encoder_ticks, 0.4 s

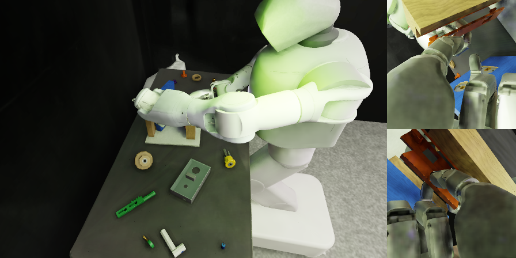R joints 15 -40 43 108 -102 -26 -22, 436 -66 112, 46 72 -52, -85 53 -1, 3, tips -44 -85 192, -43 -94 191, -29 -73 101, -9 -76 96, 11 -84 87. L joints 95 -17 -18 49 -65 45 22, 483 -8 176, -65 -30 -70, 74 -48 -47, 19, tips -43 82 194, -43 110 193, -23 80 98, -2 81 92, 15 86 84. Camera 364 727 826, 4 -70 -72, -100 -5 0
2222,1592,2543,3272,884,1751,1802,3,-44,-85,192,-43,-94,191,-29,-73,101,-9,-76,96,11,-84,87,3127,1850,1848,2604,1313,2560,2304,19,-43,82,194,-43,110,193,-23,80,98,-2,81,92,15,86,84

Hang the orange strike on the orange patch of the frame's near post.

2225,1602,2536,3272,871,1750,1793,0,-44,-85,192,-43,-94,191,-29,-73,101,-9,-77,96,11,-84,87,3127,1850,1848,2604,1314,2560,2304,20,-43,82,194,-43,110,193,-23,80,98,-2,81,92,15,86,84
